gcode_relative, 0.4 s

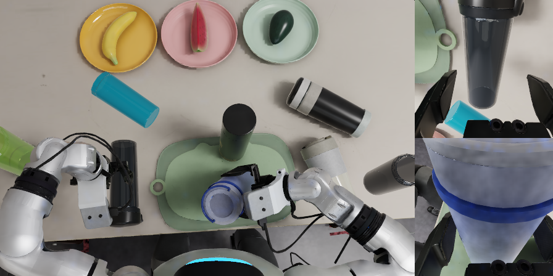R 184 -31 130, -1 85 -53, 92 22 33, 73. L 218 218 98, -3 -9 -100, -5 99 -9, 78. Camera 76 16 939, 27 0 -96, -1 -100 0

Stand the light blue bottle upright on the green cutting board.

T1 G91 G1 X9.2 Y49.0 Z-0.7 A12.8 B15.2 C-11.9 S32.4
T2 G91 G1 X0.0 Y0.0 Z0.0 A0.0 B0.0 C0.0 S77.4
